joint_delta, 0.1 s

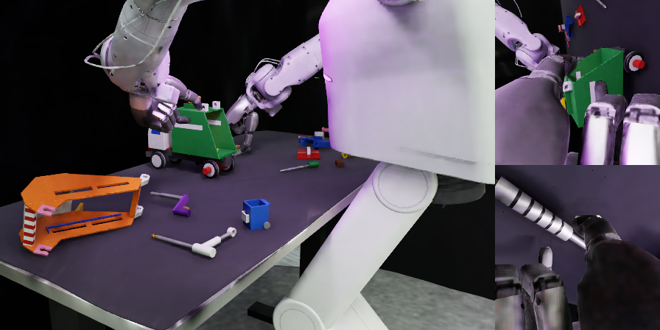R joints 86 -32 -25 66 -90 6 -15, 560 -188 26, 0 1 -100, -100 -1 0, 39, tips -42 -71 201, -39 -119 200, -18 -75 99, 1 -78 91, 19 -87 80. L joints 107 -59 -36 89 -28 26 -4, 434 159 183, -39 -81 -44, 74 2 -67, 34, tips -45 74 198, -43 117 198, -17 75 101, 3 76 93, 21 82 84. Camera -227 922 338, 54 -80 -26, -83 -56 0

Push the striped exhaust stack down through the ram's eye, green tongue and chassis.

R497503500496500498501499i500500500 L500500500500500500500502t500500500i500500500
